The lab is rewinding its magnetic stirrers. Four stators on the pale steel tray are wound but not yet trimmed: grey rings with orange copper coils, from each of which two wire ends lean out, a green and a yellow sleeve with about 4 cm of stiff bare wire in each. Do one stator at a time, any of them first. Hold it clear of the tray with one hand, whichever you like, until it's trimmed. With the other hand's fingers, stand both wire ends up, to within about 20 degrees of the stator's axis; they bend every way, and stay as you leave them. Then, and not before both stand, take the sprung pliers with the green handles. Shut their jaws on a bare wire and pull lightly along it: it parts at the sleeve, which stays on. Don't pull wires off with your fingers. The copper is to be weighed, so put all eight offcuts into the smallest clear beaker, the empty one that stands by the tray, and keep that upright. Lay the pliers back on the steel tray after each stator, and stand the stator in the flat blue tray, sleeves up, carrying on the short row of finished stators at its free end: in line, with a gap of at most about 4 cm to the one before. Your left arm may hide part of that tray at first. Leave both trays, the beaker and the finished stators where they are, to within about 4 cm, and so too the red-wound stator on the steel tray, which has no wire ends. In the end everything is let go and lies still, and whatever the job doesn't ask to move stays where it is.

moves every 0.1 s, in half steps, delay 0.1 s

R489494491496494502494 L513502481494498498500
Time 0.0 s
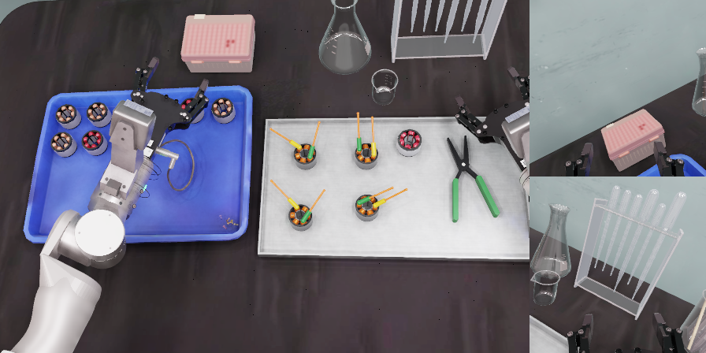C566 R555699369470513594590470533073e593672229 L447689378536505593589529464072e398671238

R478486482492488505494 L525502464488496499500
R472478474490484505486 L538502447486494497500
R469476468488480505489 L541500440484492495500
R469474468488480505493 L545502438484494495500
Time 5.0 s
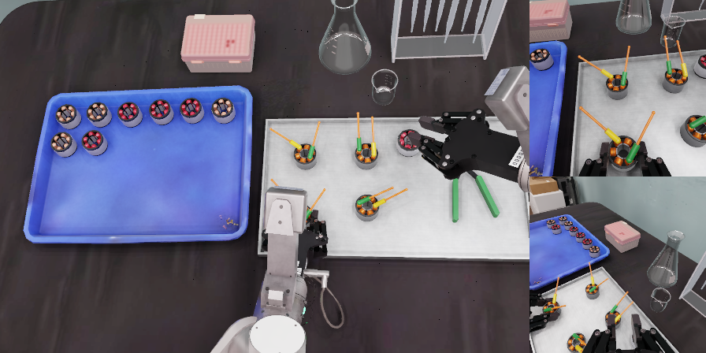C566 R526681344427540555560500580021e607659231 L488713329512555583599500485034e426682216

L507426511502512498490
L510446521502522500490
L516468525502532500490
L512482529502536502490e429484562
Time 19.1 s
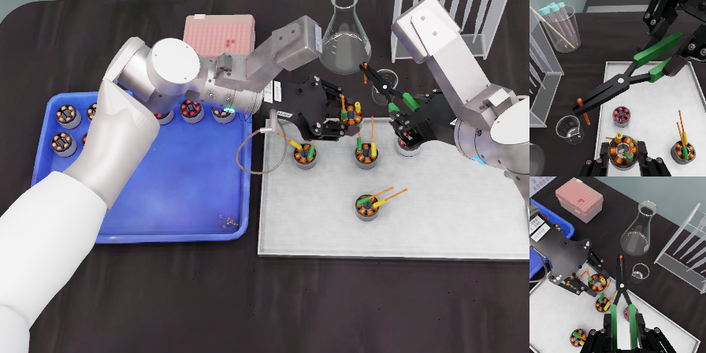C566 R524675348466574558584496555029e604644257 L509694355584554499499500400034e414648282

R528536550494502498490e504460522
R523536540494502498490e504460522
R523528532494500496490
R518522529
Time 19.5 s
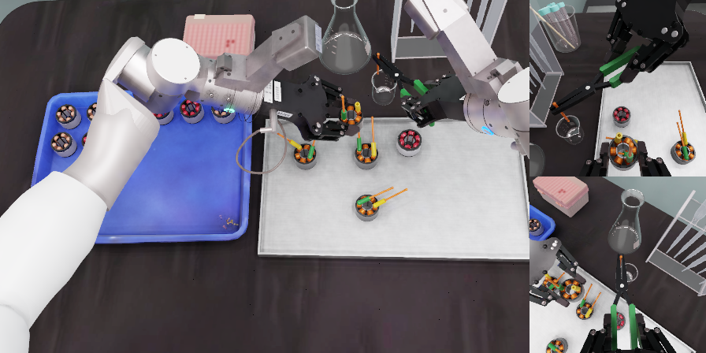C566 R529683357467577554584498555029e604639261 L509694355584554499499500400034e414648282

R510516521496502500490
R505518512e499482510
R502516506496500500490e501478510
R506516504
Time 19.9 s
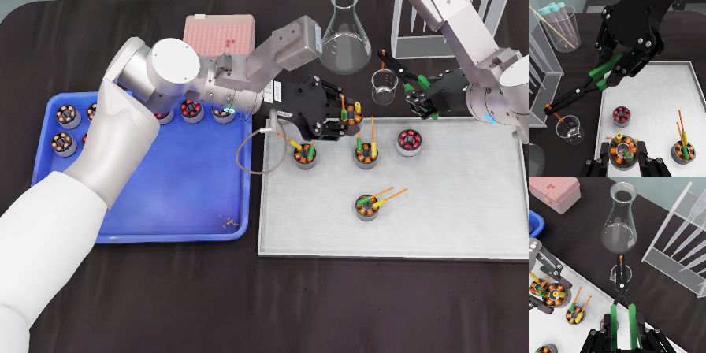C566 R530687361467579552584500554029e603637263 L509694355584554499499500400034e414648282

R506512505498500498490
R502514502
R500514502496500500490
R500512502e499484508
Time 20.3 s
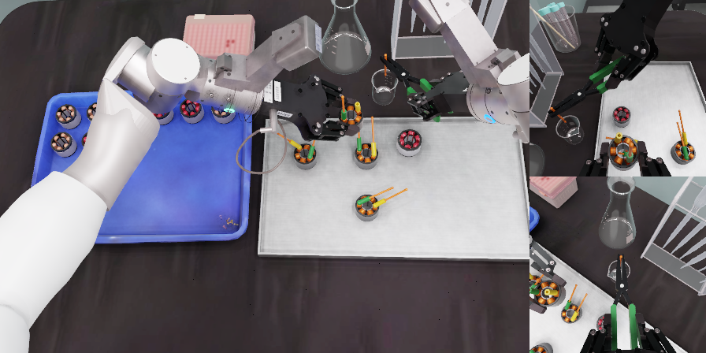C566 R531689361467580551584500554029e603635264 L509694355584554499499500400034e414648282

R502506502e500484506
R504498504
R504498504
hold
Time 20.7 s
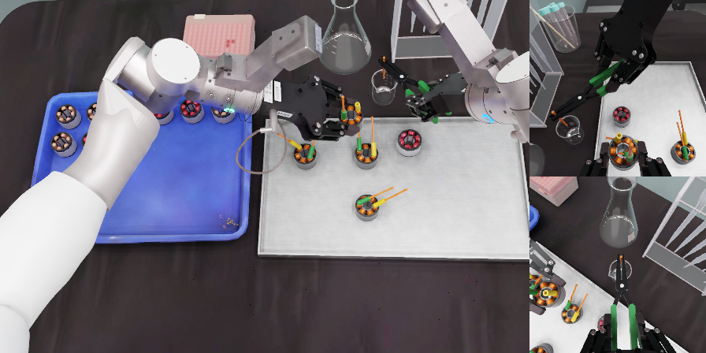C566 R531691362467580550584501554029e603634265 L509694355584554499499500400034e414648282

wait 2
R504520500504502500490
R504540500506502502490
R503558492504500504490
R503560490502498504490
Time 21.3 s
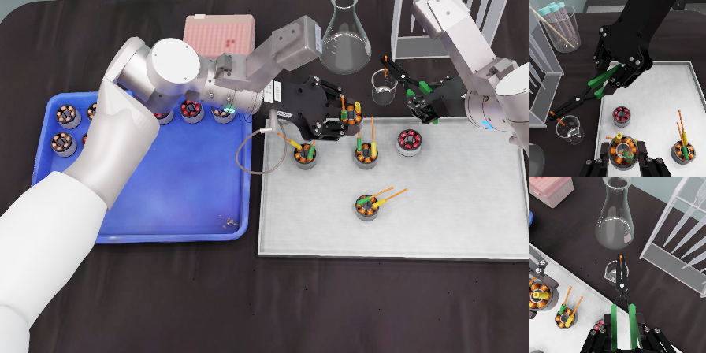C566 R531694363467578553584499554029e603635264 L509694355584554499499500400034e414648282

R505540492500500502514
R504518494498500500508
R500504498500500500506
hold
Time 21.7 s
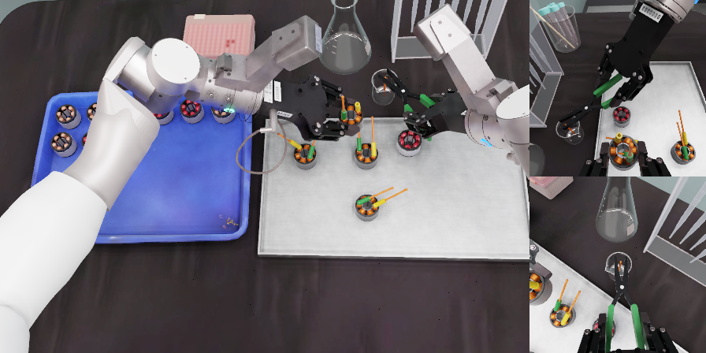C566 R532700362466577554584500554041e604637262 L509694355584554499499500400034e414648282

hold
hold
R500478498500500500506
R498452496
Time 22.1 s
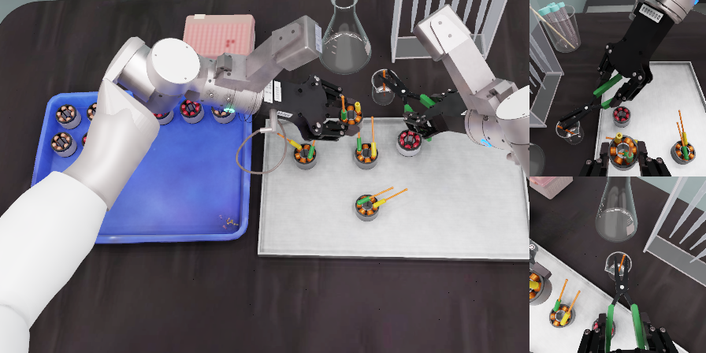C566 R532700361466577554584500554041e604637262 L509694355584554499499500400034e414648282

R484432471504500504500
R473430444508500505500
R468452428508498505500
R472470430506498505500
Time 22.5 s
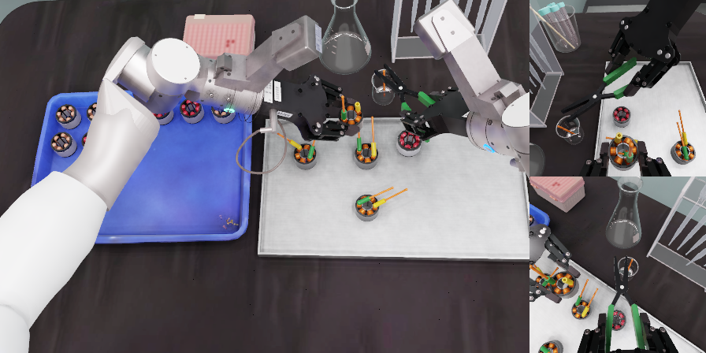C566 R529688354465574557585500553041e607636258 L509694355584554499499500400034e414648282

R472476432506498505500
R480484453
R478484452504500504500
R475476444506500505500
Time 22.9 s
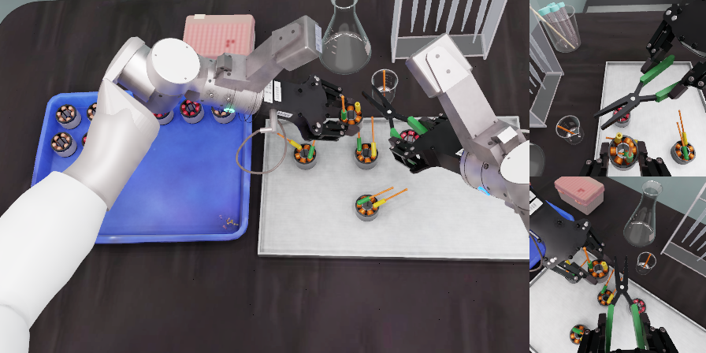C566 R524683343462571560584499554041e611636252 L509694355584554499499500400034e414648282

R475480444504498506500
R475484470
R469482490
R466486507
